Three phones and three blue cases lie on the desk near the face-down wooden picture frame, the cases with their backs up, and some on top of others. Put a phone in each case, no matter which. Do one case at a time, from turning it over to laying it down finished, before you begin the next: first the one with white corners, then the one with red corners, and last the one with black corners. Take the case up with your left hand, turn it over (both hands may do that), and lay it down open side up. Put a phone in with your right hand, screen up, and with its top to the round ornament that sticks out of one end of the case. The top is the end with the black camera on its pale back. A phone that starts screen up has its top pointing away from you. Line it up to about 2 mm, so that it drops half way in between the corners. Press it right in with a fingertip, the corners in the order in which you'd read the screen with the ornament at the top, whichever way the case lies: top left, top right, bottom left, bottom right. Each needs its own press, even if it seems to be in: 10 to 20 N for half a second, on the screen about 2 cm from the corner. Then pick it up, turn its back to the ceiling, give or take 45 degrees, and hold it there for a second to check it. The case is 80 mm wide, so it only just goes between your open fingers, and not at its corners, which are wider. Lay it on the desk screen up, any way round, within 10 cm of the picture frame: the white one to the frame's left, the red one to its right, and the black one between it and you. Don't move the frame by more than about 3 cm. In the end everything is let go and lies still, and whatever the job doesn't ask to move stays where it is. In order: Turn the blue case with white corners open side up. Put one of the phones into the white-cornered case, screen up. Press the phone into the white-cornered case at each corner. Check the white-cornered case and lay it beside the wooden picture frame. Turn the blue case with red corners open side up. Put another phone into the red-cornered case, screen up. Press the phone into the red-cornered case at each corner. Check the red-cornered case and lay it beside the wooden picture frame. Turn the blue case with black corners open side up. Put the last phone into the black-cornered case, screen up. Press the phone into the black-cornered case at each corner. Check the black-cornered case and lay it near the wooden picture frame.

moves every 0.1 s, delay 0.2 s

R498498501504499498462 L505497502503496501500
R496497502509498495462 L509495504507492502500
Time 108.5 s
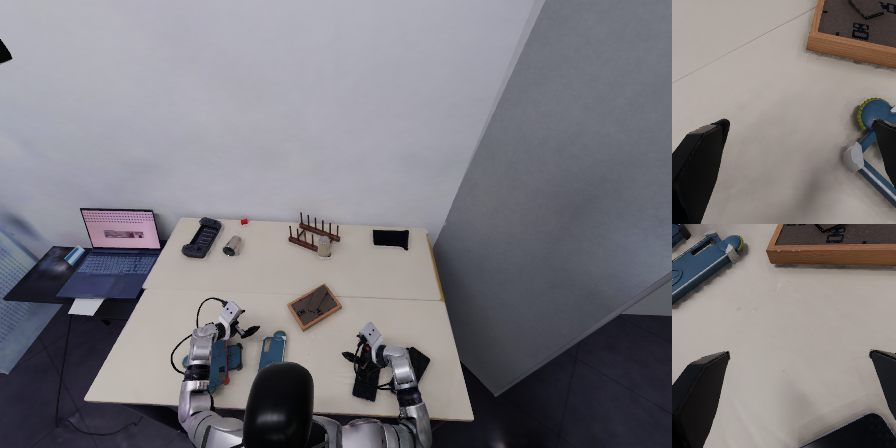C545 R515740349427552544562523575083e552718284 L431740371559554560573495432083e412717299

R493494503514496492476 L515491504511488503500
R492493503518495490494 L517487504513485504500
R491492504520494489500 L521487497512481503500
R490491504520494489500 L521489490510479502500
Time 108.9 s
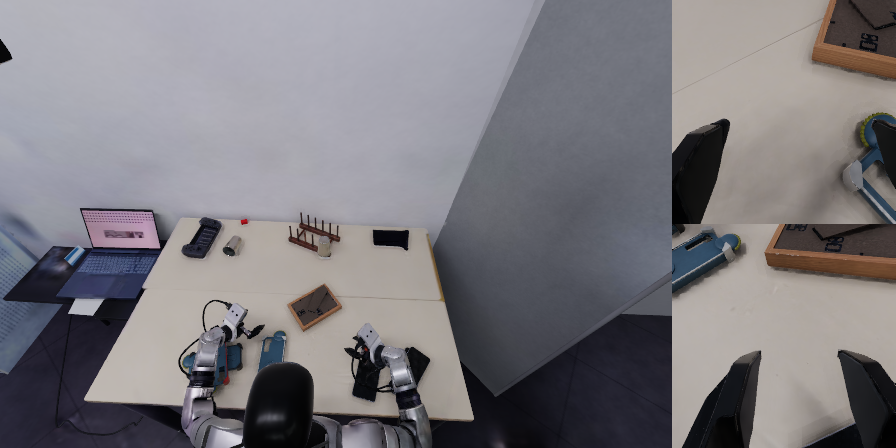C545 R514739350429552547561511579045e552718283 L435740372552550570580502440083e415721295

R490490505520494489500 L519495478506479500500
R490491504519494490500 L517499471503479499500
R492494502514495493500 L511500477501485499500
R493495502513496493500 L509502474498488500500
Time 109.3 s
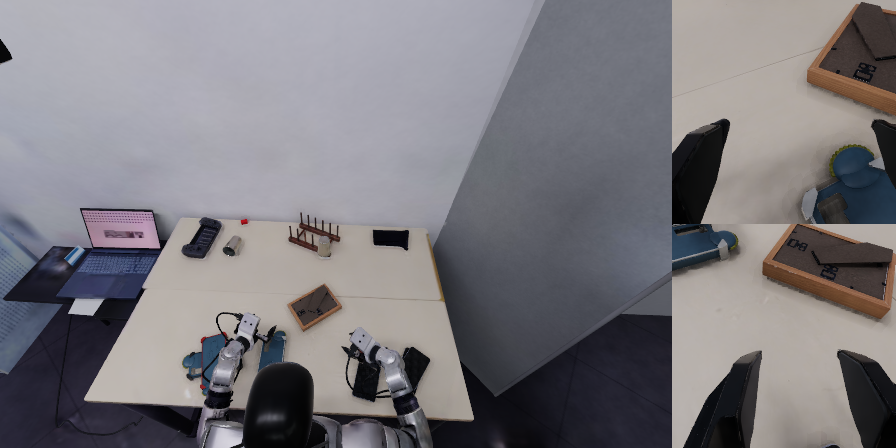C545 R511736351432550555555485582045e552719281 L444738367533542584592506461083e423730288

R493494502513496493500 L508508468495488500500
R493494502513496493500 L510511464494488498500
R493494502513496493500 L508510464493489499500
R493495502512496494500 L506509466493490500500
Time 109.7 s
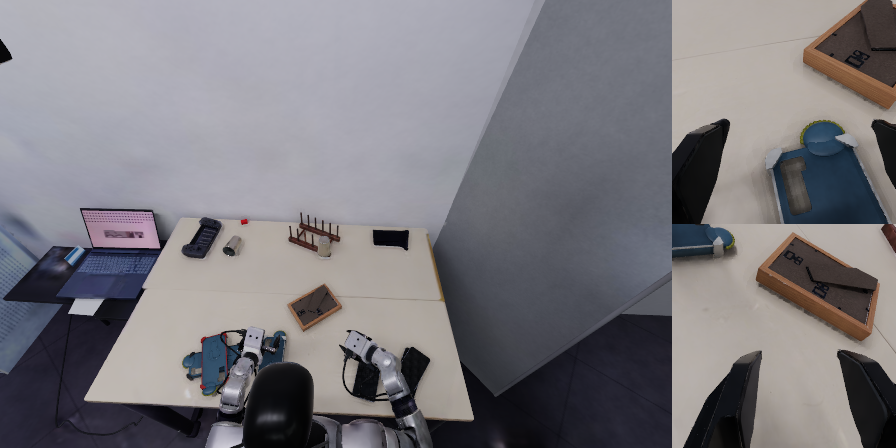C545 R509735352434547559549467581045e552719280 L447740357519544588597503478083e432735280

R493495501511497494500 L506509468493492500500
R495496501509497495500 L506508473494494500500
R496497500506498497500 L507503483496497499500
R496497500506498497500 L514497485499501496500
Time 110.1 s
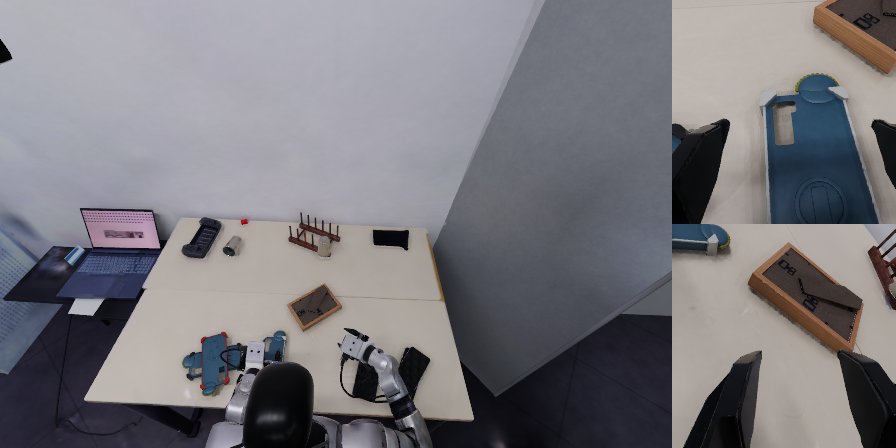C545 R508733353435544563543453577045e552719280 L446744346505552585600503493083e438737273

R497498500506498497500 L511497486499500496500
R496498500506498497500 L510498485499500497500
R496498500506498497500 L510497488500500497500
R497498500505499497500 L510497488500500498500
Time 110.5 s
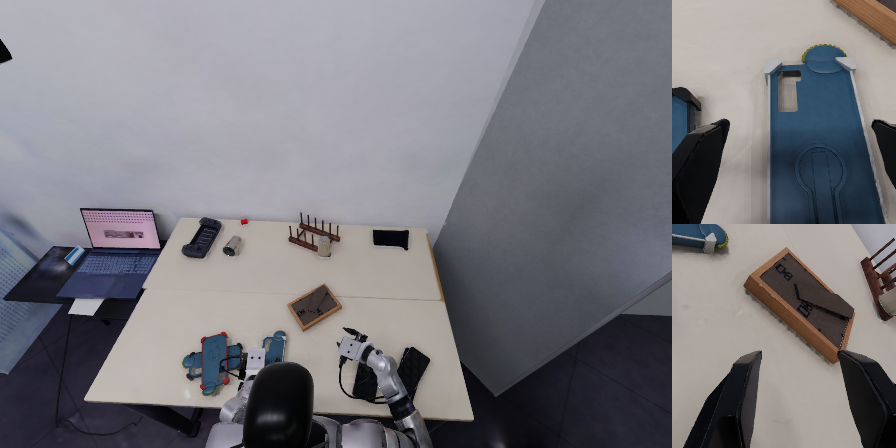C545 R507732353436541564539446574045e552719280 L446746342501556583600503497083e433735270

R497498500504499498500 L510497489500500497500
R497498500504499498500 L510497488499501497500
R497498500505498498500 L509497488499500497500
R497498500503498498500 L509496491
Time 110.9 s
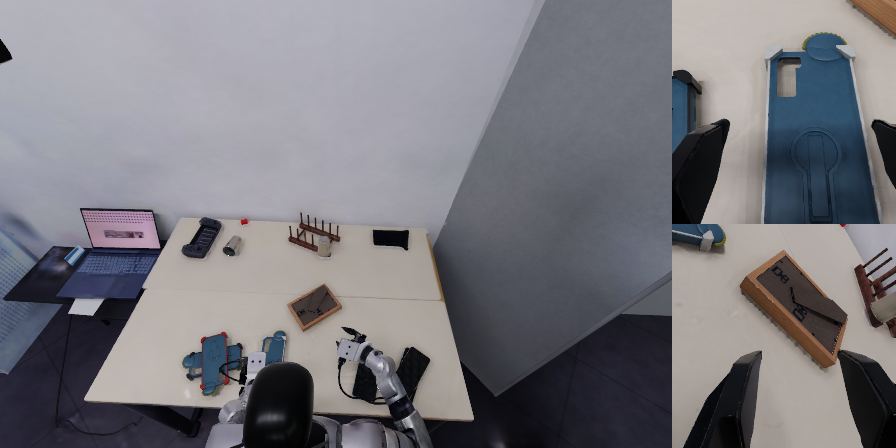C545 R506732354436540566537441572045e552719279 L446746339499558582600503500083e431734268

L509496494501502498500
L508496496501503498500
L507496496501503499500
L507496496
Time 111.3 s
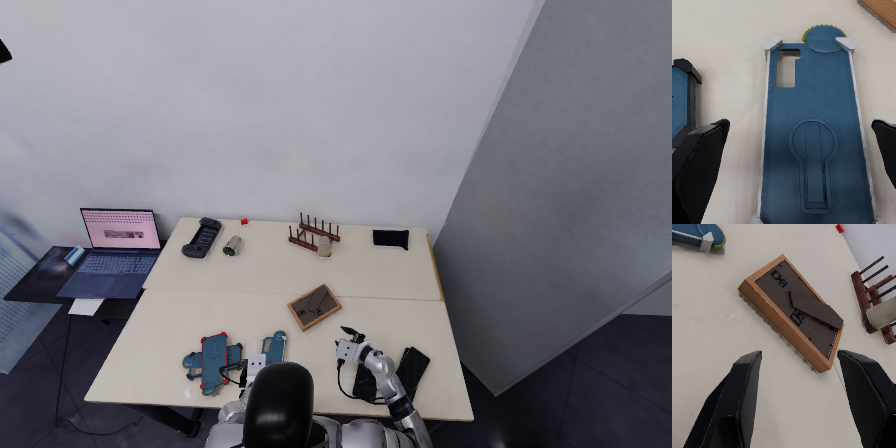C545 R505731354436539566535438570045e552719280 L447747337498559581600502501083e429734267

L507496496
L507495497
L505494499502501499500
L504493500503501499500
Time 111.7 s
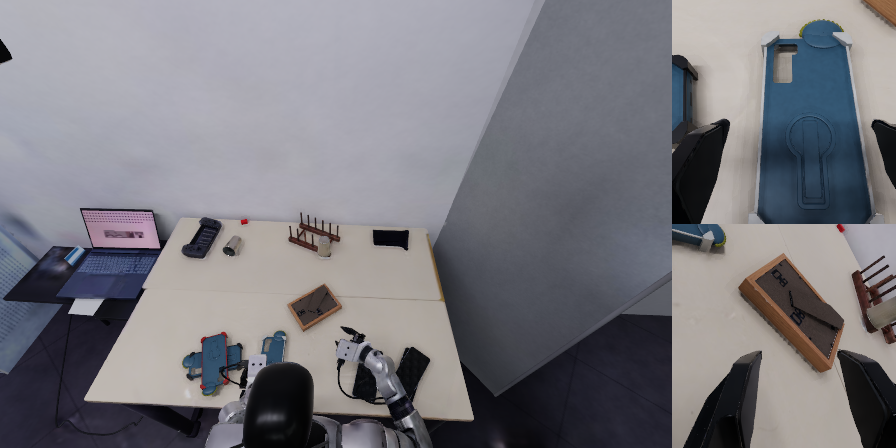C545 R505731354436539566535438570045e552719280 L447747336499560580600502500083e429734267

L503492500503501499500
L502492501504501499500
L502491501504500499500
L501491502504500499500
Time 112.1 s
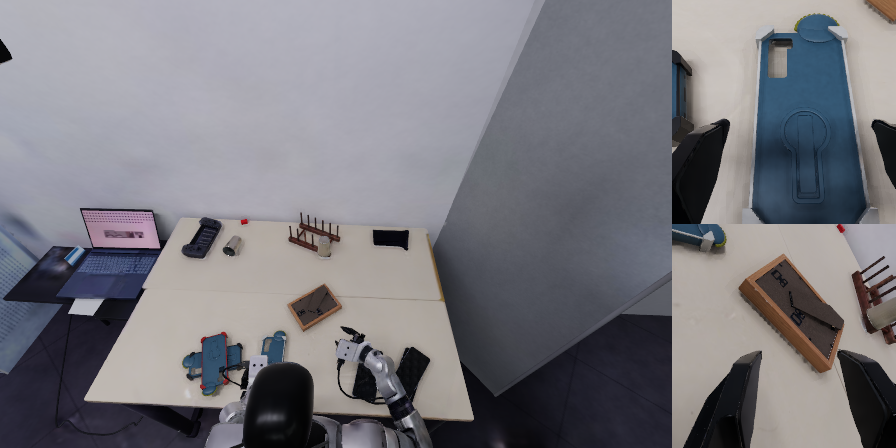C545 R505731354436539566534438570045e552719280 L448748336500561579600501499083e429734267

L501491502503500500500
L501491501503501500500
L502492501503501500500
L503492500503501499500
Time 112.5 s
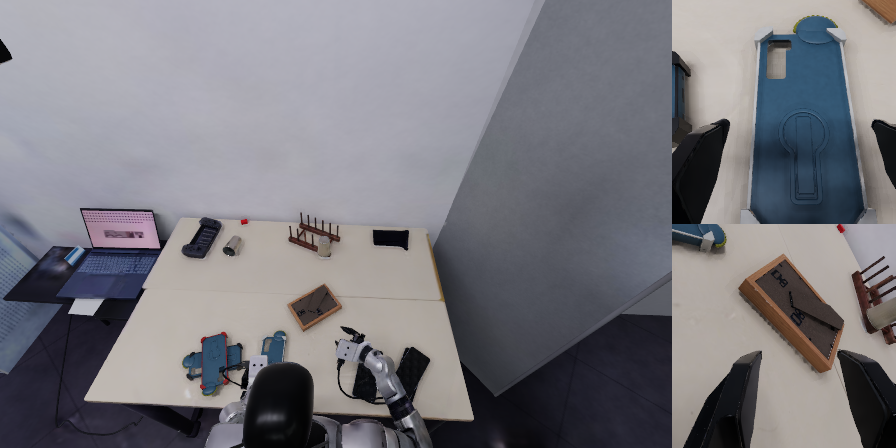C545 R505731354436539566534438570045e552719280 L448748336500560580600501500083e429734266

L503492501503501499500
L503492500503501499500
L503492500503501499500
L503492501503501499500
L503491501504501499500
L503492501504501499500
L502491501504501500500
L501491501503500500500
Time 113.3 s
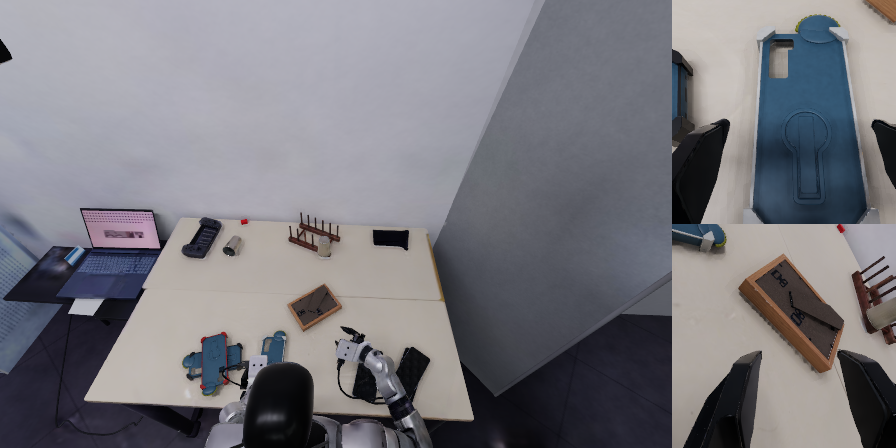C545 R505731354436539566534438570045e552719280 L448748336500561580600501499083e429734266

L501492501503500500500
L501492501503501500500
L502492501503501500500
L503492501503501499500
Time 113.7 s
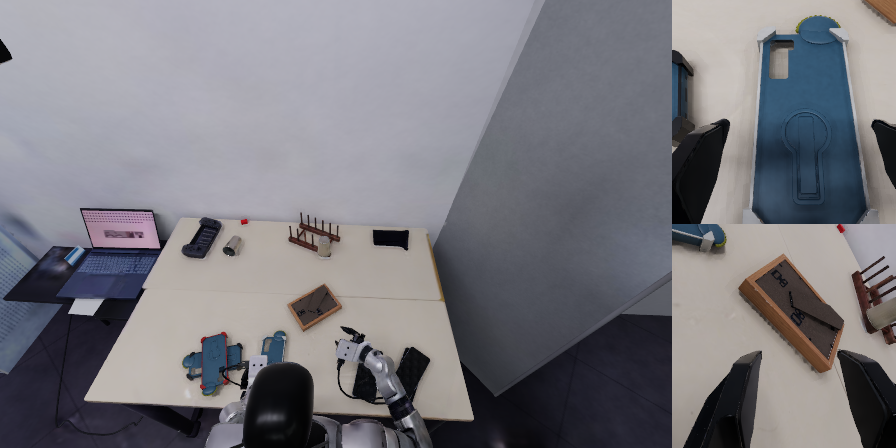C545 R505731354436539566534438570045e552719280 L448748336499560580600501500083e429734266

L503492501503501499500
L503492501503501499500
L502492501503501499500
L504495501501501502500
L505497501500501505500
L505500500499501506500
L505504498497500506500
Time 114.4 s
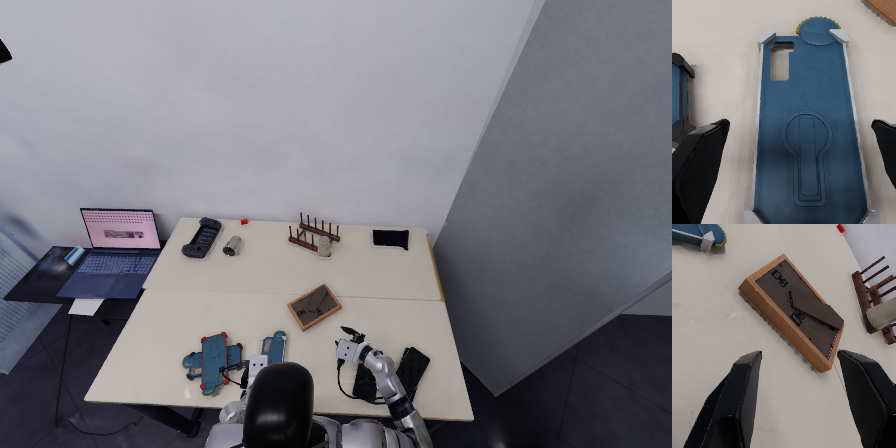C545 R505731354436539566534438570045e552719280 L448747336499560580600503500083e429734267

L504507499496500507500e498501512
L504510499494500508500e497501513
L503516498492500507500
L501525496490498505500
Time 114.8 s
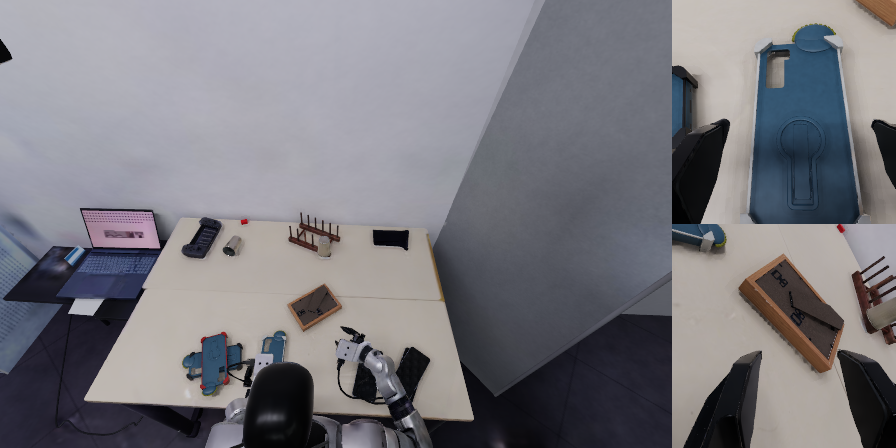C545 R505731354436539566534438570045e552719280 L450745337494559581599510499083e432735271

L497531496488498506500
L495534497488497506500
L493537498488497506500
L493540497487497505500
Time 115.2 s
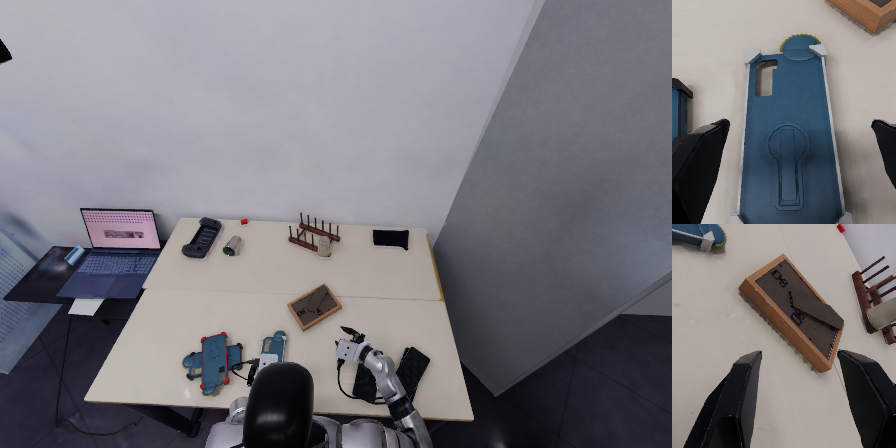C545 R505731354436539566534438570045e552719280 L453744337495557582599512497083e431735273

L491544497486497506500
L488546496485496507500
L486548496484496508500
L484547495484495507500
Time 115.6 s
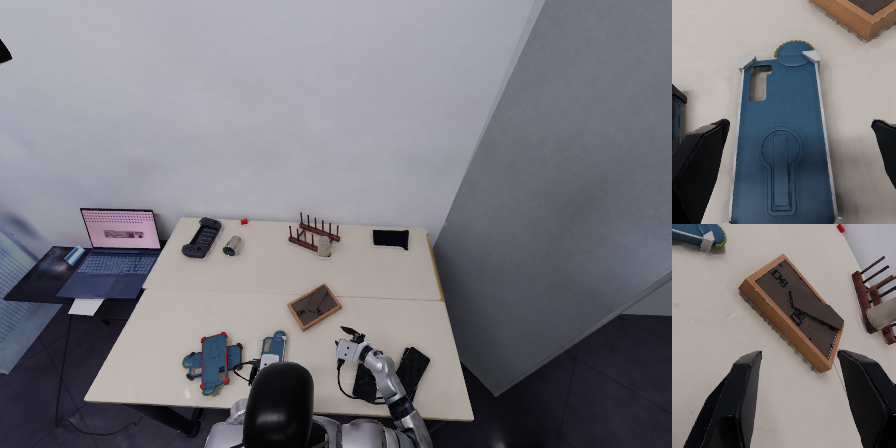C545 R505731354436539566534438570045e552719280 L454743337497555584599510497083e430735272

L482546495484495507500
L482546495484496504500e487495498
L482546496484496502500e485494497
L482547496484495499500
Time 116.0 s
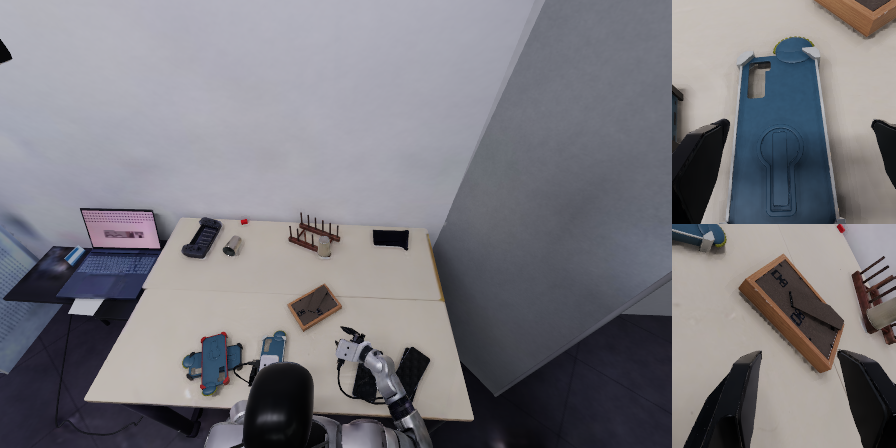C545 R505731354436539566534438570045e552719280 L454744337498555584599509496083e428734271

L483548496484495497500
L481548496484495497500
L480548497484495498500
L479546497485494501500
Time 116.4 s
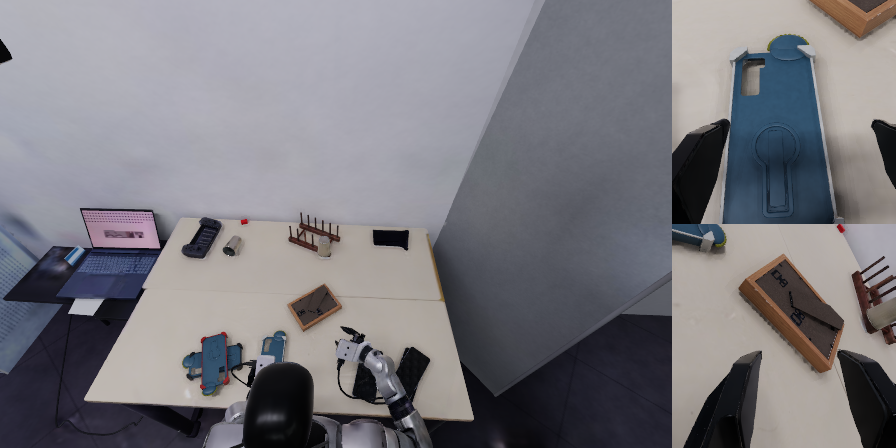C545 R505731354436539566534438570045e552719280 L454746337505555583600500494083e424732269

L479546496485493504500
L478546496484493506500
L478546496484493507500
L478546496484493508500
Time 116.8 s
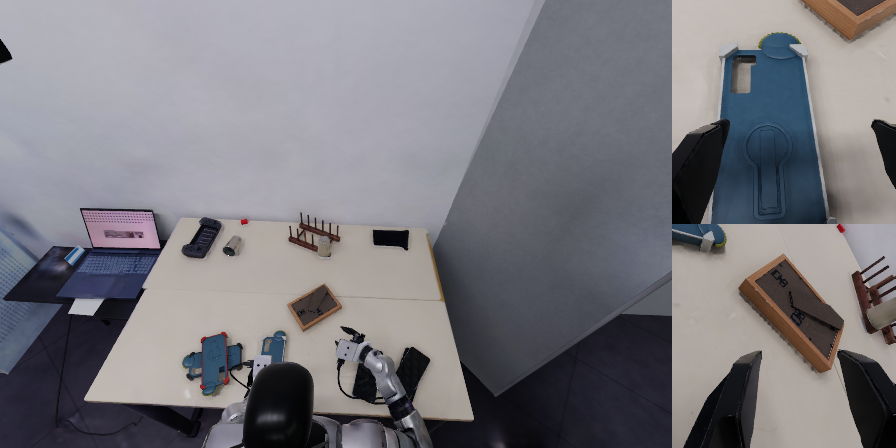C545 R505731354436539566534438570045e552719280 L454746337511555583599493492083e422731267

L479546495484493508500
L480542495486494507500
L483537496487495506500
L486531496489496505500
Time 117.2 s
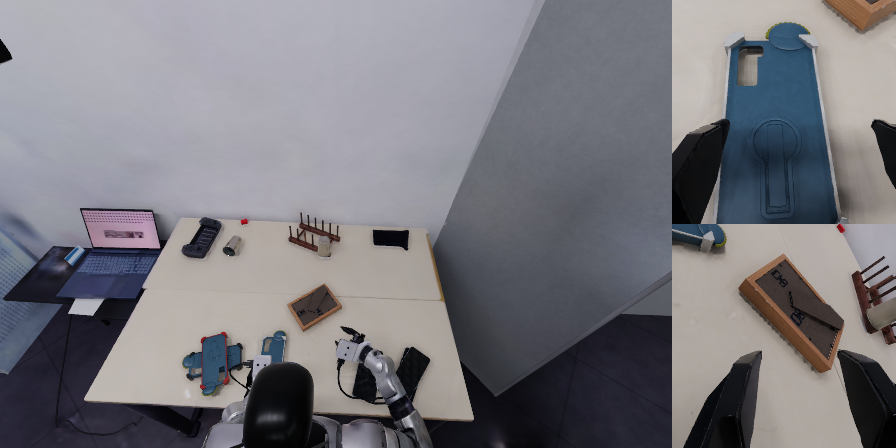C545 R505731354436539566534438570045e552719280 L453749337508558581600494494083e422731268

L488525496491496504500
L490520497493497503500
L493515497495498502500
L496509498497499501500
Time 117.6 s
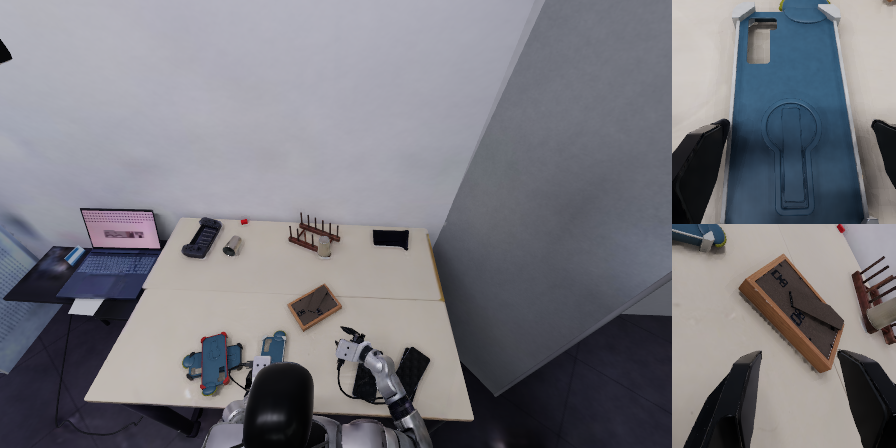C545 R505731354436539566534438570045e552719280 L450754336504564577600497497083e422731268

L498504499
hold
hold
hold
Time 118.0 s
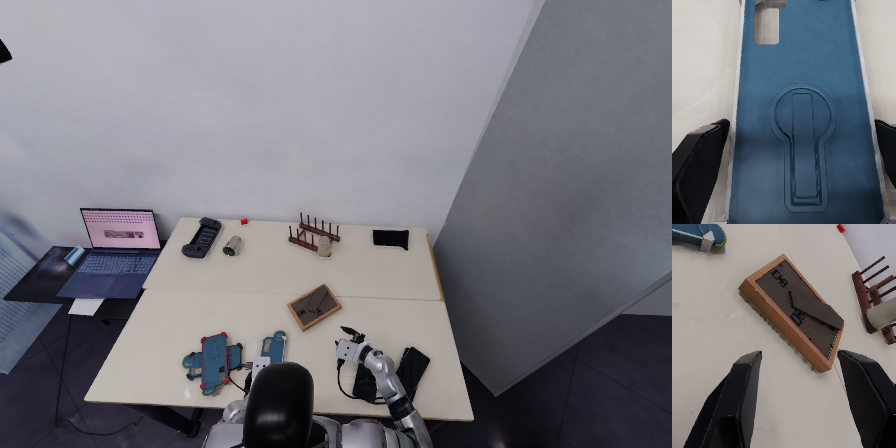C545 R505731354436539566534438570045e552719280 L449757336502566575600498498083e422731267

hold
L499501500
L500502500
L500501501500500500482
L500501501500500501482
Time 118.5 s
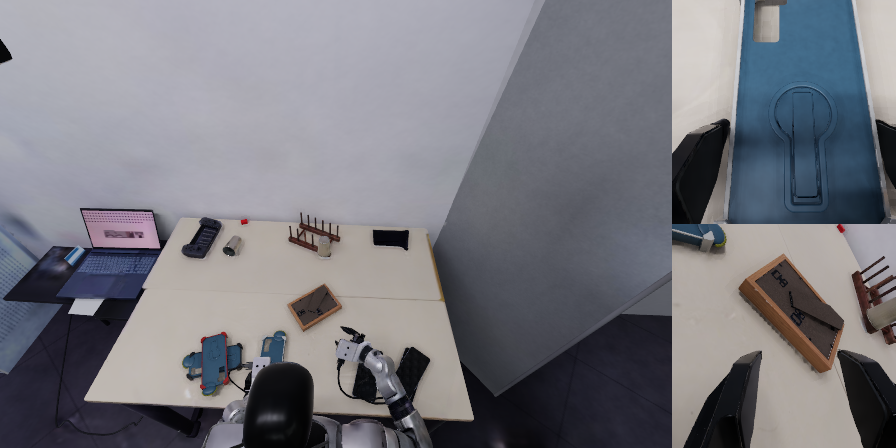C545 R505731354436539566534438570045e552719280 L449758336502566575600498498083e422731267

L500500500500500501486
L500500500500500500486
L501500500500500500486
R499499501504499498500 L501495500
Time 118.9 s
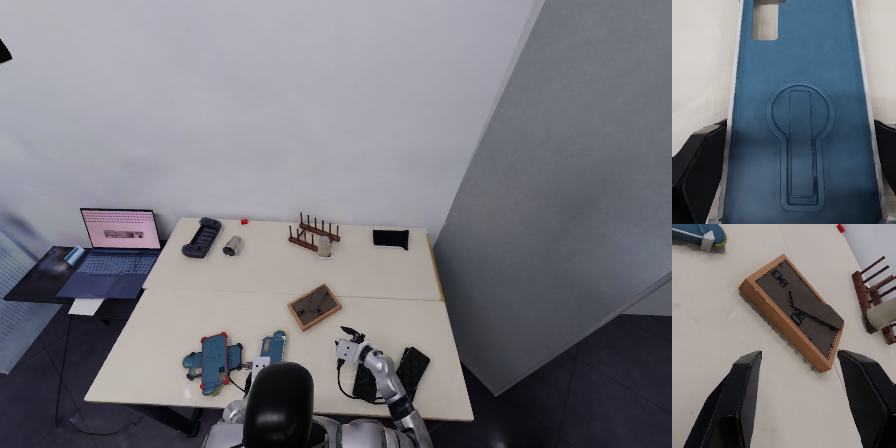C545 R505731354436539566534438570045e552719280 L449758336502566575600498498079e422731268

R497497501508498496500 L500491500
R495496502514497493500 L501483502
R494496503516496491500 L504478504502501499490
R493496503517496490500 L507473509503504497490
R492496503518495489500 L509471513503505497490e495499527
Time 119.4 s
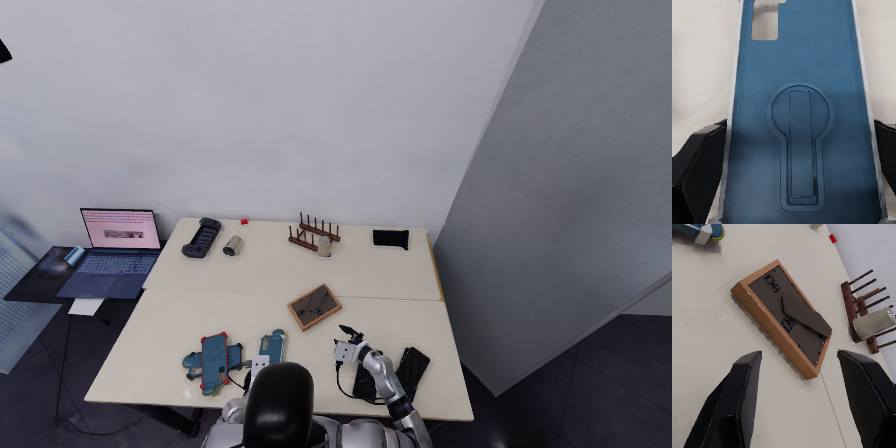C545 R504729354436535569529428564045e552719280 L449754336501566575600500499079e422731270

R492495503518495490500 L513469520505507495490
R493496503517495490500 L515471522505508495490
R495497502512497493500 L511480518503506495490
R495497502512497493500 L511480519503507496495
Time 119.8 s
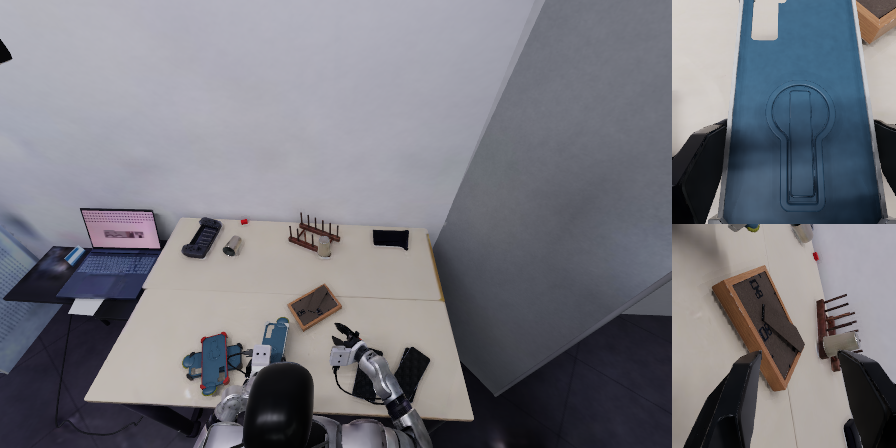C545 R501727356436528572516414548045e552719281 L452743343508561579600496492075e422731279

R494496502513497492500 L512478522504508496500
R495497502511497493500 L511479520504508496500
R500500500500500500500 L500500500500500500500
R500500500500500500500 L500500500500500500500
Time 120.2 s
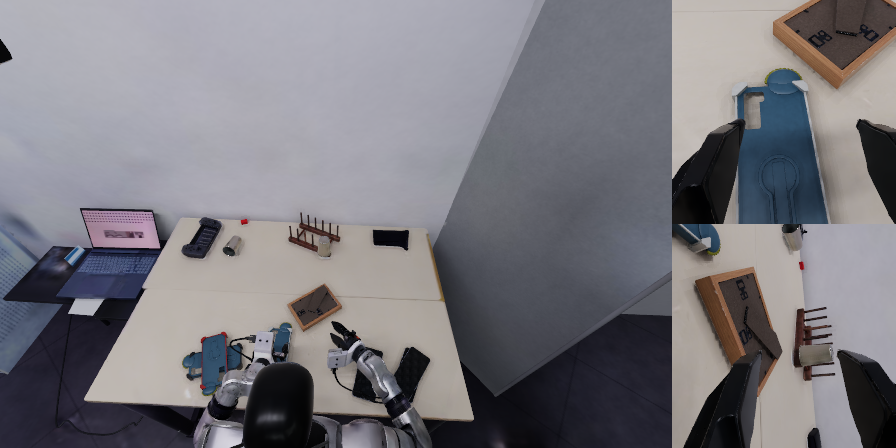C545 R499726356436522573506406534045e551719282 L457735350518556581598493483065e421729289

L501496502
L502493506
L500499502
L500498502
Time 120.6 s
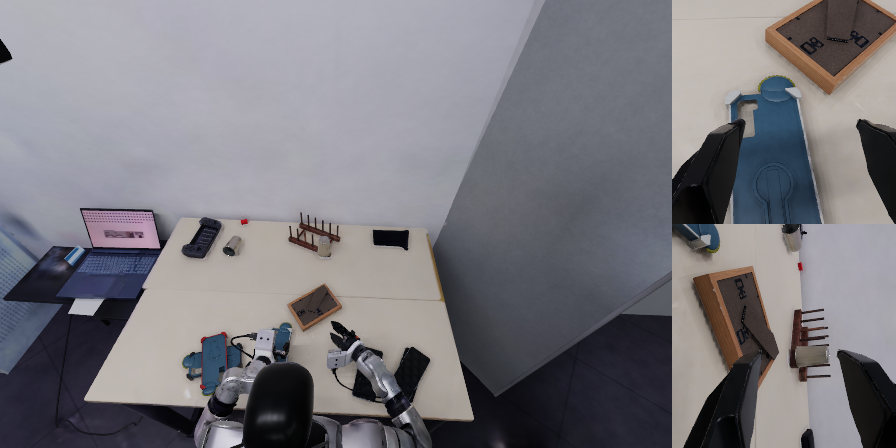C545 R499726357436522573505406533045e551719282 L457735351520555581598492482065e421729290

L497507497500498501517
L495515493500495503517
L493518492501493504509
L495514494502494503500
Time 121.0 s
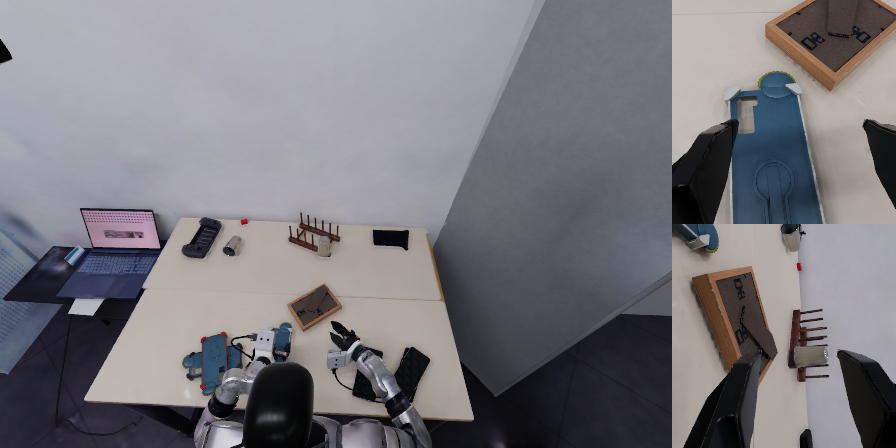C545 R499726357436522573505406532045e551719282 L457737349518557580598492483077e421729289

L495511495502495502500
L497507497502496501500
L498505498502497501500
L499504498502497501500
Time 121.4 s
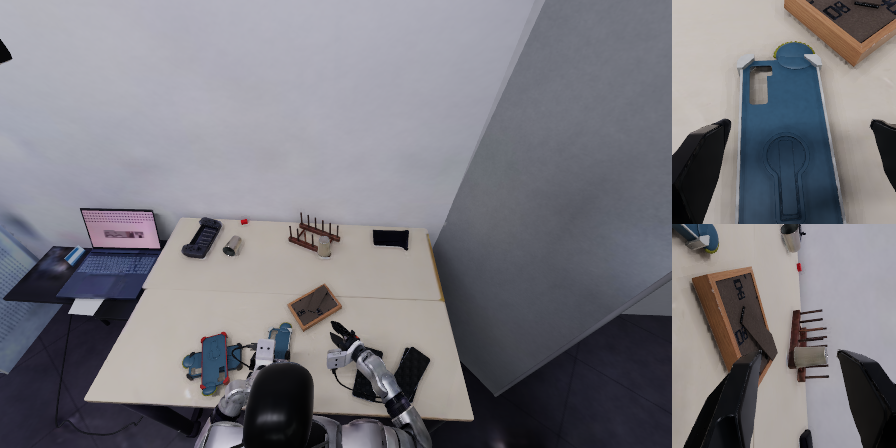C545 R499726357436522573505406532045e551719282 L455744346510558581599496490082e423732282

L499505497502497501500
L500504497
L499504497501498501500
L499504498
